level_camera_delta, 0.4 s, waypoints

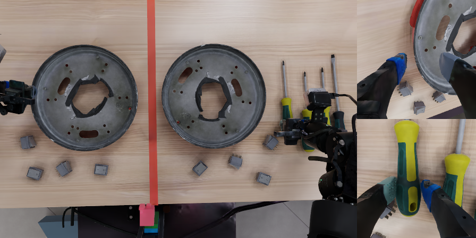R 302 783 -12, -18 96 20, 98 17 3, 30. L -301 693 62, 26 94 20, 96 -23 -18, 39. Camera 808, 4 100 0, 100 -4 0

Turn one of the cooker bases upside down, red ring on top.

R500494502500500500514 L500500500500500500499
